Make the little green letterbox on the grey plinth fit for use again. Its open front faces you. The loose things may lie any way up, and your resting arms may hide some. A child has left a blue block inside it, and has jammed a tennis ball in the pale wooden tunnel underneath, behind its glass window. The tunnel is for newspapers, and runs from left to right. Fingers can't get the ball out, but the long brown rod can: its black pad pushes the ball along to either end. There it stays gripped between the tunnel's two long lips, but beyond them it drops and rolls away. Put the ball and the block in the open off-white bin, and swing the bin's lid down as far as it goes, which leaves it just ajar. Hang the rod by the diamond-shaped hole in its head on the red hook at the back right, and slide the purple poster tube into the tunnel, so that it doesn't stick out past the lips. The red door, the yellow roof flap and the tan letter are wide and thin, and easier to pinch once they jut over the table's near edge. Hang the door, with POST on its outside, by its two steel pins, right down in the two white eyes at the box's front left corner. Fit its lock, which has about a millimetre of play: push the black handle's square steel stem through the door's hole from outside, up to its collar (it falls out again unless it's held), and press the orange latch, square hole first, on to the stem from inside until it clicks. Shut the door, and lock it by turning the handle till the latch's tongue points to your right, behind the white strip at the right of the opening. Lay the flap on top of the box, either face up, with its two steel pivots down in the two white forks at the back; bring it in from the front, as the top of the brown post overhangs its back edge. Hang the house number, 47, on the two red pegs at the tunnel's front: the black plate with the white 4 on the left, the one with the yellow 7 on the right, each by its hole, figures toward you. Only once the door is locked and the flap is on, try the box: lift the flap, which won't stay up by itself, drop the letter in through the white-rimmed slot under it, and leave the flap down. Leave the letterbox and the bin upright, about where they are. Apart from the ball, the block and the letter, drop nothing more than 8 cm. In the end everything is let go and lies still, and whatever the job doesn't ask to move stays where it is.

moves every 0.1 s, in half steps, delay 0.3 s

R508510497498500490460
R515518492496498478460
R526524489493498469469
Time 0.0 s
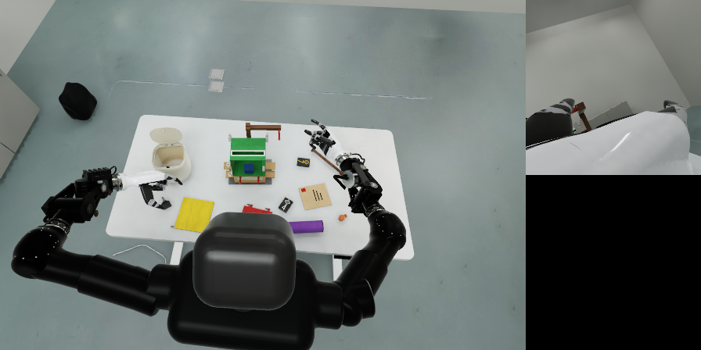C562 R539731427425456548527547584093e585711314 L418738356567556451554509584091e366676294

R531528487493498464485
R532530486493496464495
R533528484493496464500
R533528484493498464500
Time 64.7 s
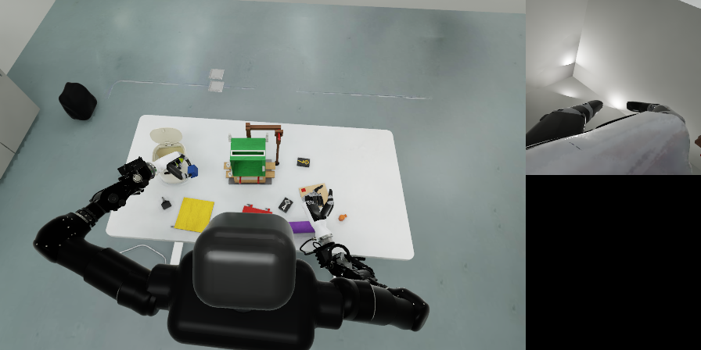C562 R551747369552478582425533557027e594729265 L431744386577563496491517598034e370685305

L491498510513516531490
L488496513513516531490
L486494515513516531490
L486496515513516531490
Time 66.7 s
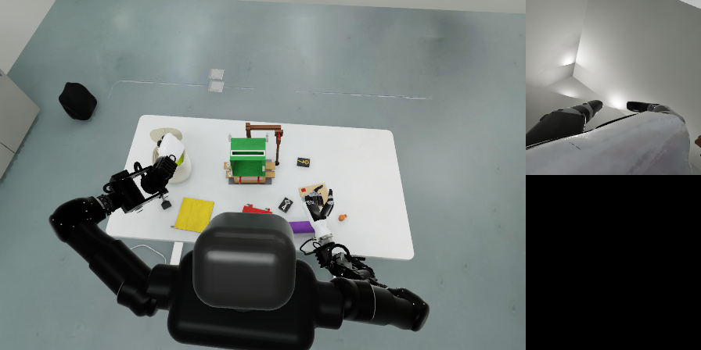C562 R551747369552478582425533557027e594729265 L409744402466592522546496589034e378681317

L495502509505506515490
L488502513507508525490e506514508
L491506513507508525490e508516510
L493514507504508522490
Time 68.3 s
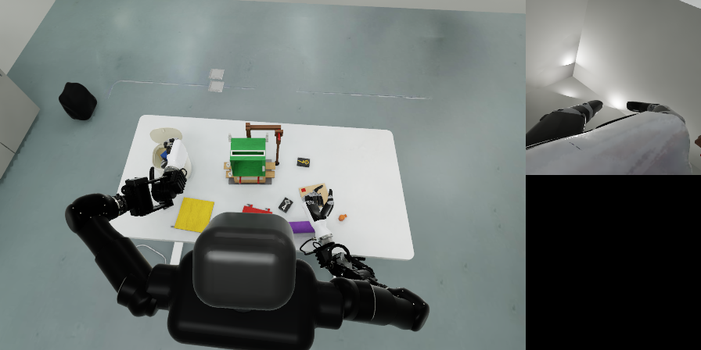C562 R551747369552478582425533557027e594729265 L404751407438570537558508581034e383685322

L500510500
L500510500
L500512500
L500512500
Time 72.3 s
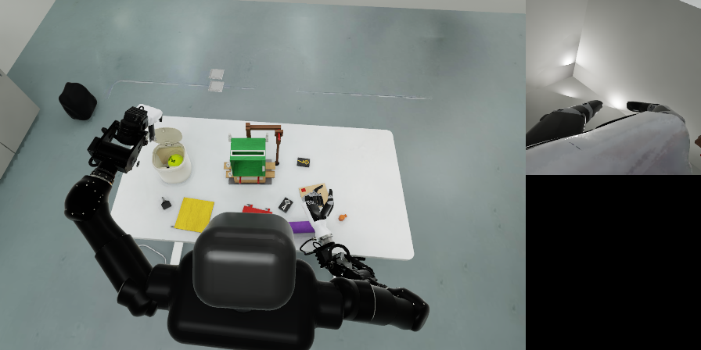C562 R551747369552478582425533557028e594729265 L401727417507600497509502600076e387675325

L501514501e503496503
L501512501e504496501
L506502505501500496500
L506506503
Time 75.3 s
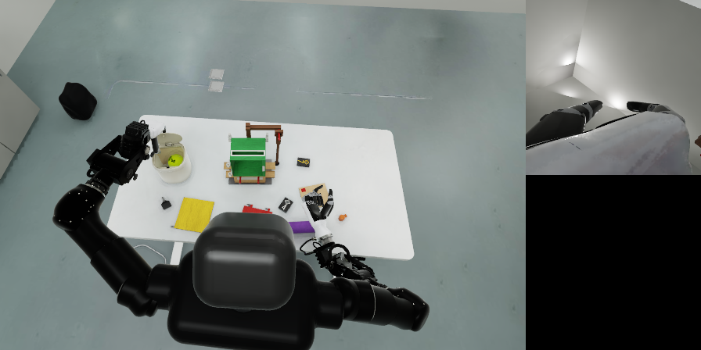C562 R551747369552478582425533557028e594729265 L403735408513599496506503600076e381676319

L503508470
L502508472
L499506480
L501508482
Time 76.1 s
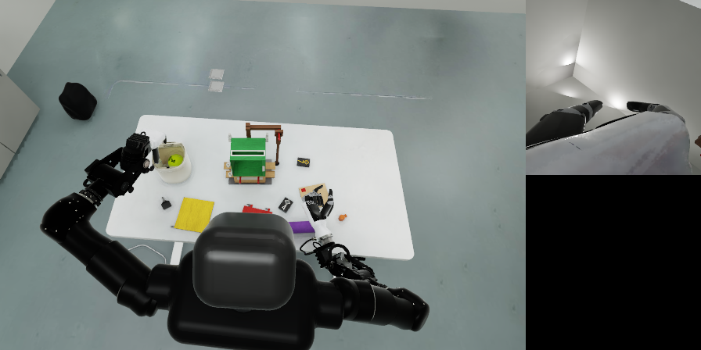C562 R551747369552478582425533557028e594729265 L405738399513599496506503600076e376676314

L498508487
L498510490
L500512489
L501512487
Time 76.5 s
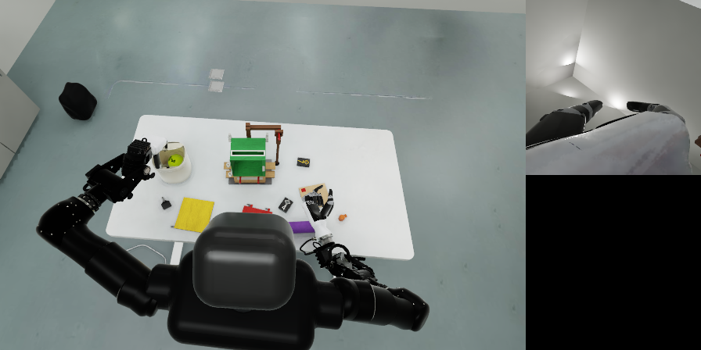C562 R551747369552478582425533557028e594729265 L405740396513599496506503600076e375676312

L501510490
L500510492
L500510492
L500510492
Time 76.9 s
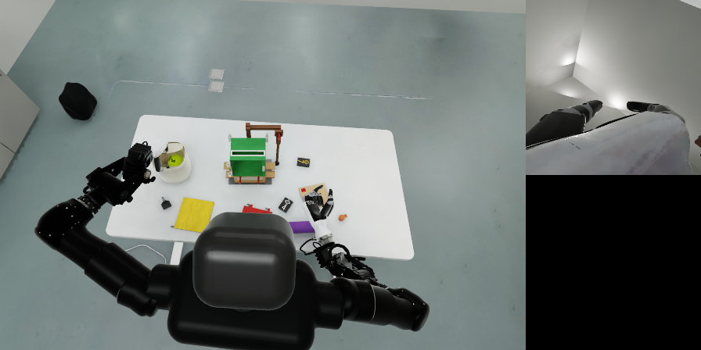C562 R551747369552478582425533557028e594729265 L406742394513599496506503600076e374677311

L500508492
L498506493
L498506493
L500508494
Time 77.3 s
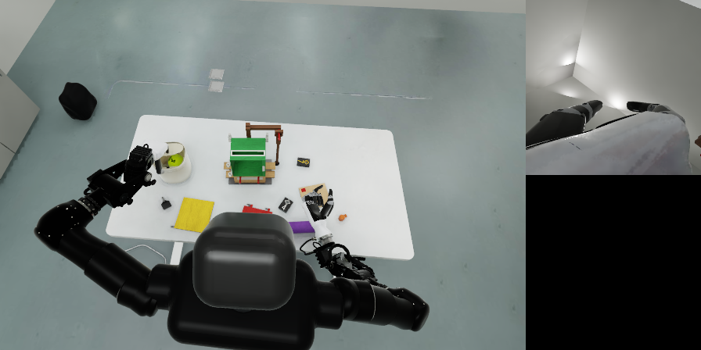C562 R551747369552478582425533557028e594729265 L406744392513599496506503600076e374677310

L500510494
L500508494e501490499
L500508494e501490499
L504496501
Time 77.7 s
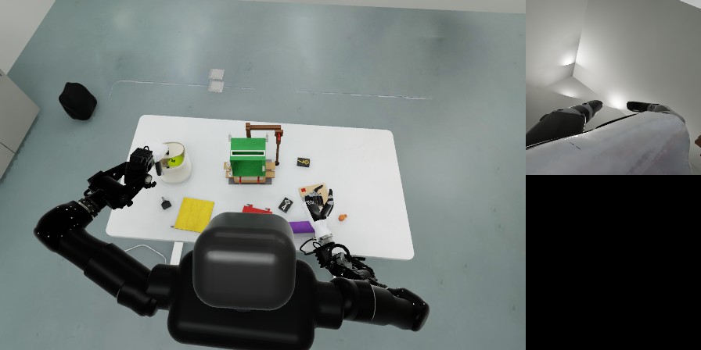C562 R551747369552478582425533557028e594729265 L406745392513599496506503600076e373677310

L501502499
L498506496
L498504496
hold
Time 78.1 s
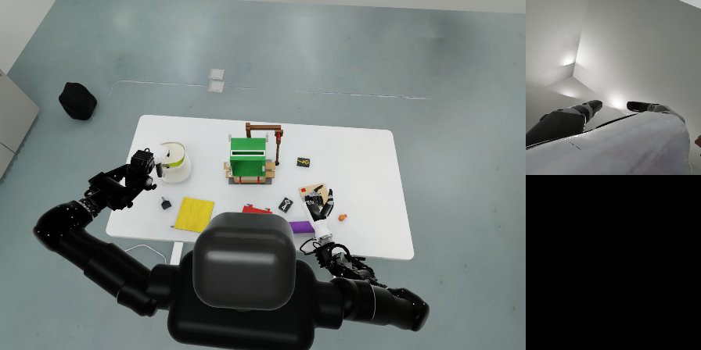C562 R551747369552478582425533557028e594729265 L406747391513599496506503600076e373676310

hold
hold
R501498493502498489533
R504498487503494479533 L500498500
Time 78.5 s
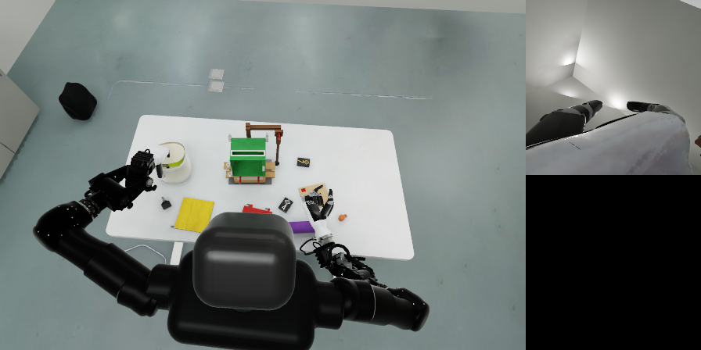C562 R551747369552478582425533557028e595729265 L406747390513599496506503600076e373676310

R508502483504490471517
R506502481504486466500 L500496500
R506504478504486463500 L500496500
R506502478504486463500 L500496500
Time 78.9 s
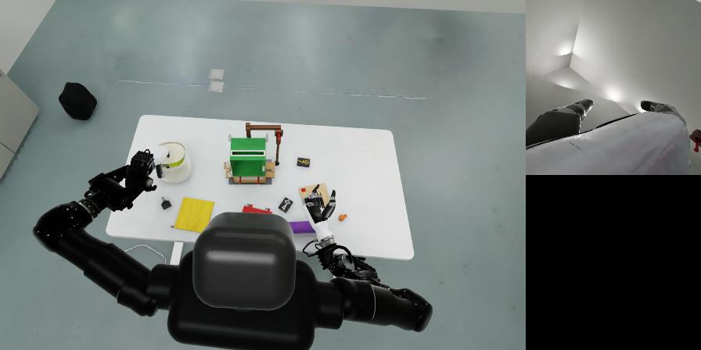C562 R551746368547471583427539555056e596727265 L406747390513599496506503600076e373676310

R508502480506488464500 L503496500
R509502481506488464500 L503496500
R509504481504488463500 L503494500
R508502483504488463500 L501494501
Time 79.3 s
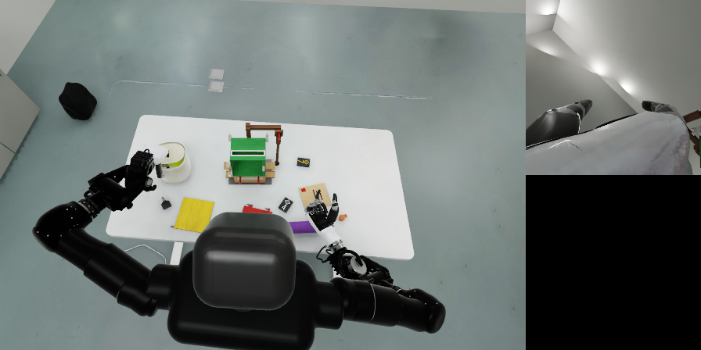C562 R552746363529457586433555550058e601719264 L406747390513599496506503600076e373676310

R509504484506488464500 L501496501
R508504483506486464500 L500496500
R508504485506488464500 L500496500
R508504485507488463500 L500496500
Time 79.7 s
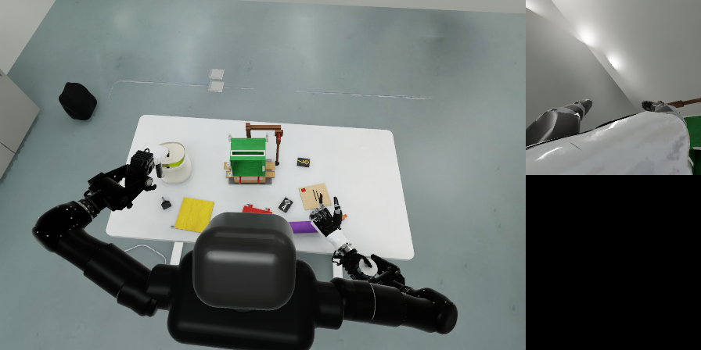C562 R552746359508448585445569547058e604712263 L406746390513599496506503600076e373676309

R508504485508488464500 L501496501
R508504488508488464500 L501496501e503488500
R507506490508488464500 L501496501e503486500
R508504491511488464500 L505486507
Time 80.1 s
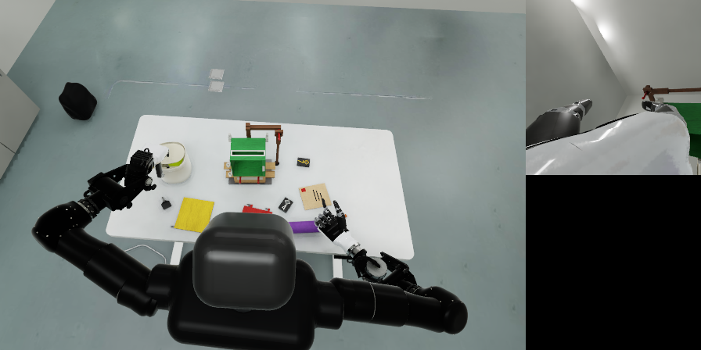C562 R553747356485445582459579546058e606705263 L406746390513599496506503600076e373676309

R507504493513488465500 L503492503
R507506493513488465500
R507506493513490465500 L500498500
R507506495513490465500
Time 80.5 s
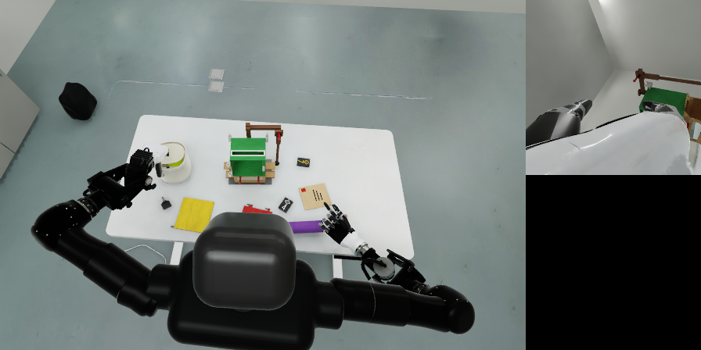C562 R553749353463446575476584549058e607700263 L406745390513599496506503600076e374674310

R504508496514488467500 L500496500
R506508497514488467500
R506510497514490467500
R504510496517490467500 L500496500
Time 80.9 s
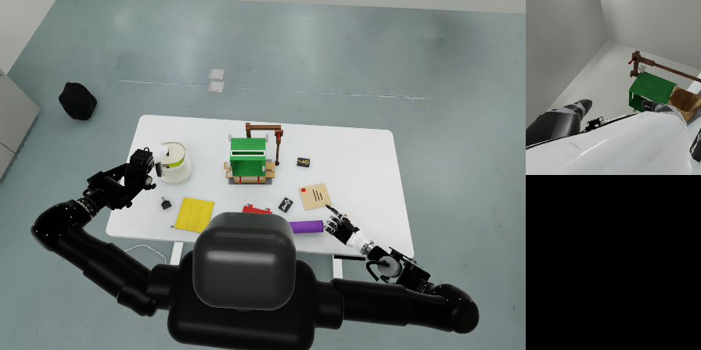C562 R554751351443451566492583555058e607697264 L406745390513599496506503600076e374674310

R503510497517488467500 L500496500
R504510498516490468500 L500496500
R504510498518490468500 L500496500
R503510497518488468500
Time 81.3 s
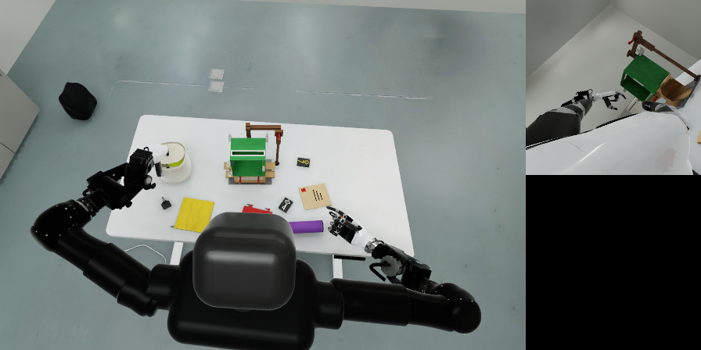C562 R554753350427460555507576564058e607695264 L406744390513599496506503600076e374674309

R504512498517490470500
R504512498518490468500 L500496500
R503510497520490469500 Le503488500
R501508499520490469500 Le504486501
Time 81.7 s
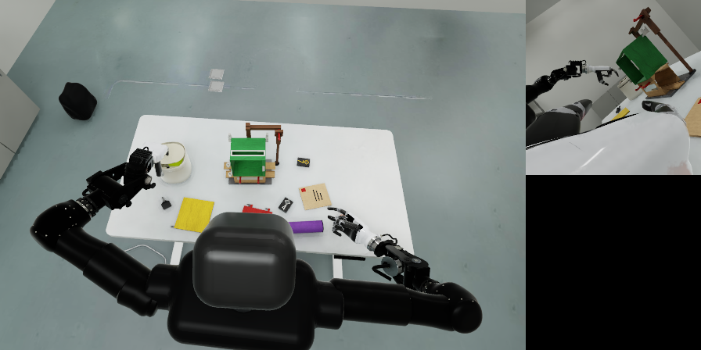C562 R554756349414473544518565574058e607694264 L406744390513599496506503600076e374673309

R501512496520490469500 L506488505
R501512496519490471500
R501512496519490471500
R501512493520490469500 L499500499
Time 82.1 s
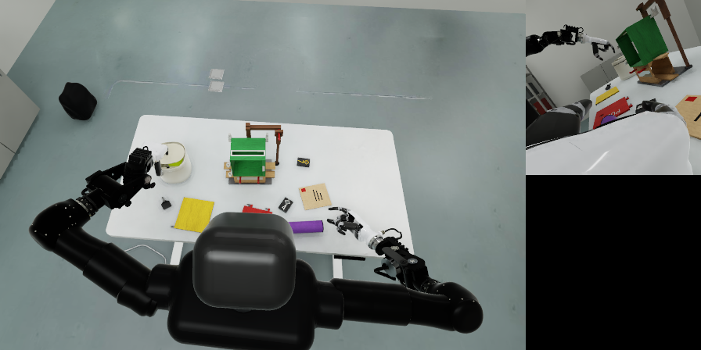C562 R555759348407489534525548584058e607693264 L406743390513599497506503600076e374672309

R501514493520490469500
R501514493519490471500
R501512493520490472500 L500498500
R501512493520490472500
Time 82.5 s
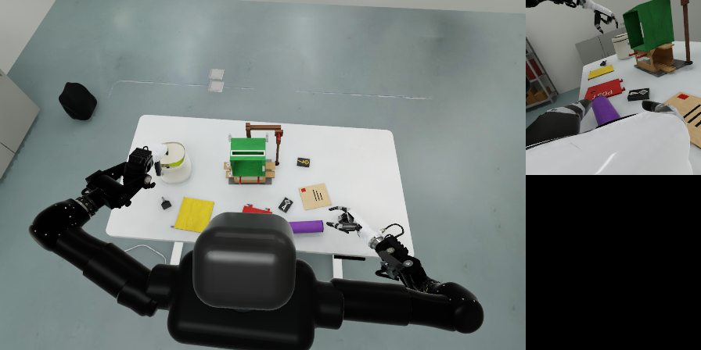C562 R555762347404506526527528592058e607693264 L406743390513599496506503600076e374672309

R501514493520490472500
R500516492521490471500 L500498500
R501516490520492472500
R502514491519492471500
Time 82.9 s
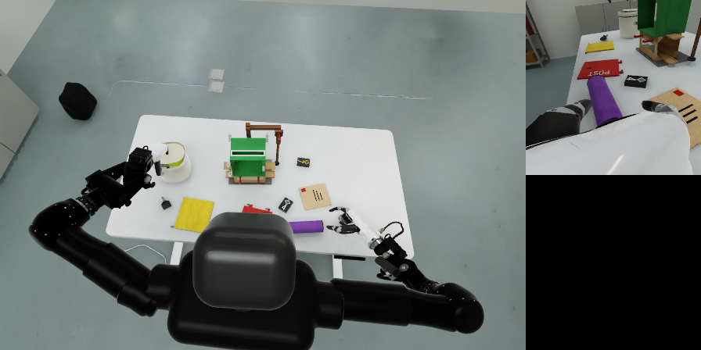C562 R556764346405524522524508597058e607693264 L406743390513599496506503600076e374672309

R500508494509494484500
R500508494511494485500 L499498501
R504512493516492477500 L499498501
R503510494511496485500 L500498500e503488500
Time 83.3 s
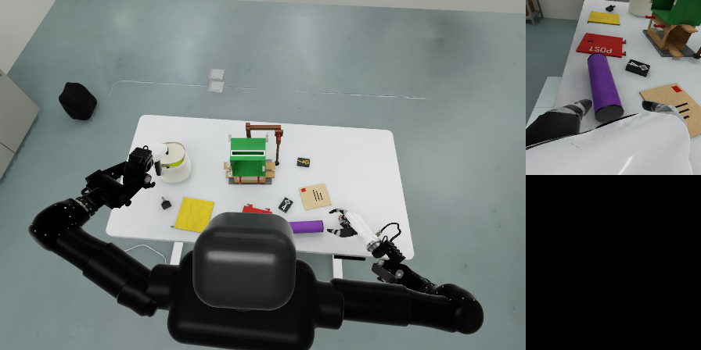C562 R556767345411540520518490598058e607693263 L406742390513599496506503600076e374671309

R501508496511496485500 Le503488500
R501510493513494480500 L507486507
R500506494509496487500
R501506496507496490500e498512485 L497504497
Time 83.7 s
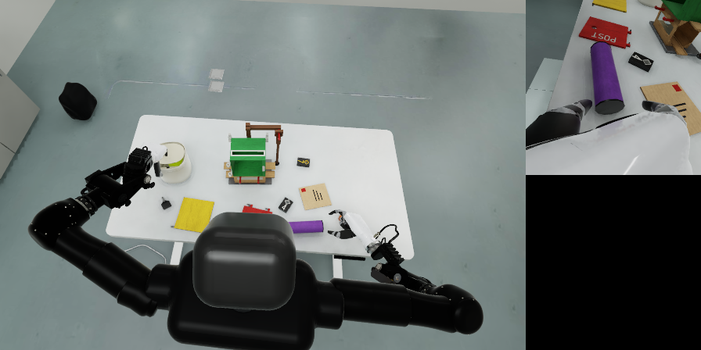C562 R557769344416550520511479597058e607694263 L406743390513599495506504600076e375671309

R501508496508496488500e496514483 L497504497
R504510493507498490500 L497504497
R501508496507498490500 L497502497
R501508499508498488500 L497502497
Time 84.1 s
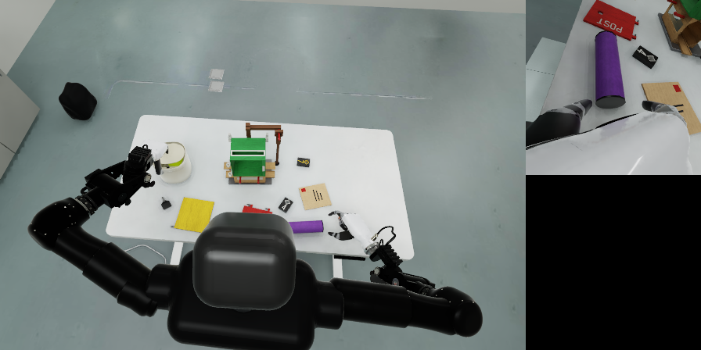C562 R556770343421557521504470595058e607695262 L407741391513599497506503600076e375670309

R497506497507498493500
R496506499e496516483
R494508500501498499500e493520480
R497510500
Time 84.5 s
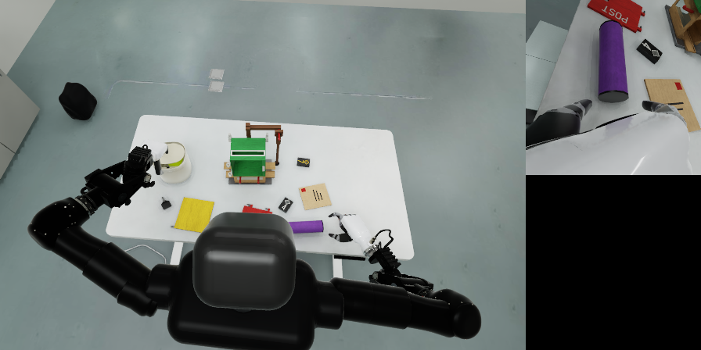C562 R557771342425562523499465593058e607697260 L406741391513599496506503600077e375670309

R497508500501500499500
R496506502 L500498500e503488500
R494506503501500499500 Le506488500
R496504502e492520479 L506488505
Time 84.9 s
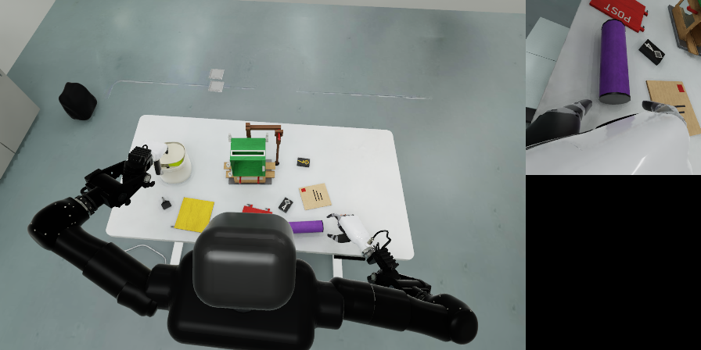C562 R556772342426563523498463593059e606700258 L406741390513599496506503600077e375670309

Re492516479
L497506497
L497504497
hold
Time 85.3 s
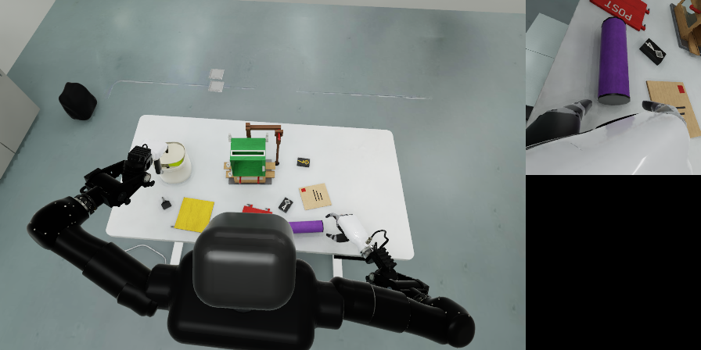C562 R555773343426564523497462593059e605702257 L407741391514599497506502600077e375669309

hold
hold
hold
hold
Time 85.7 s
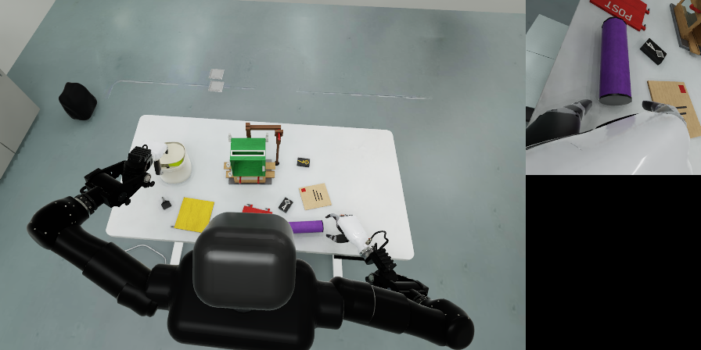C562 R555773342426563523497463593059e605703256 L406741390513599496506503600077e375669309

R489512503500500497500
R482520508
R483514509
R488510508
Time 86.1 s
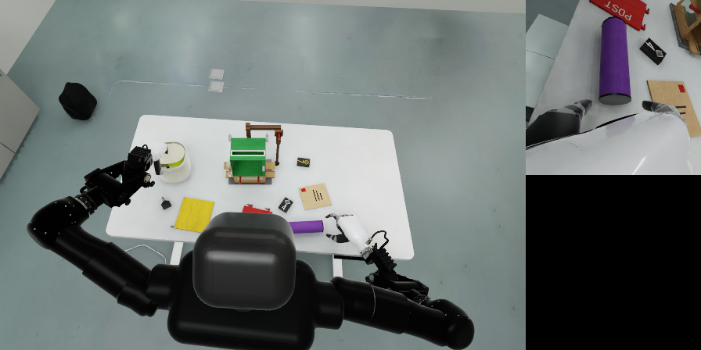C562 R555774342427564523497463593059e605703255 L406741390513599496506503600077e375668309

R489512506e486532482
R489512506e485532481
R492508503
R492508503
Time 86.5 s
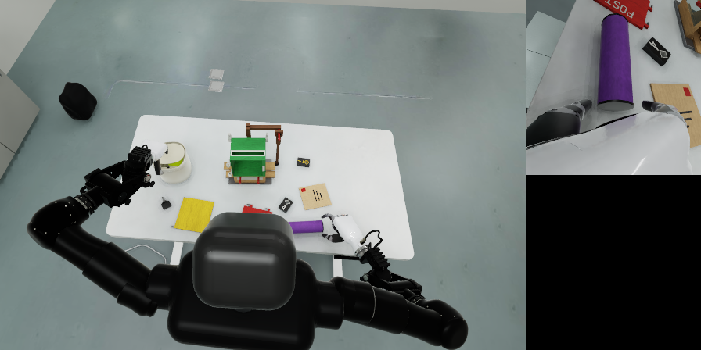C562 R551777344427565523496463593059e604708255 L406741390513599496506503600077e375668309

R492510503
R490510505
R496506504e488518489
R500502503500500500468e491514489
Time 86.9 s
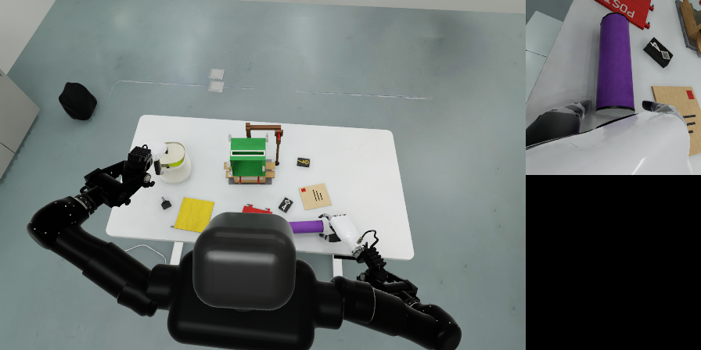C562 R549778344427564523496462593059e602712253 L406741390513599496506503600077e375668309

R500502500500502500468
R500502500500500500488
R501502499500500500490
R503502500500500500490
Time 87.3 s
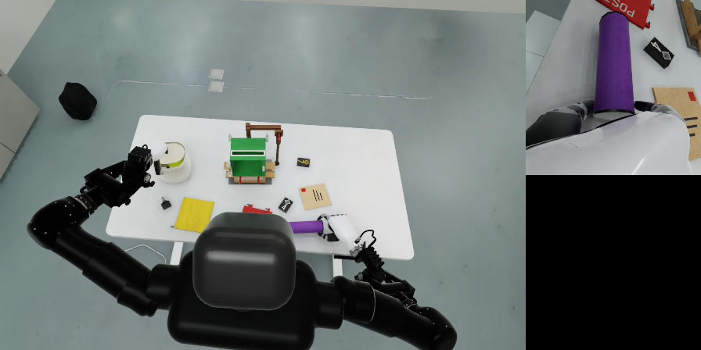C562 R548779345427564523496462593044e600715252 L406741390513599496506503600077e375668309

R503502500500500500490
hold
hold
hold
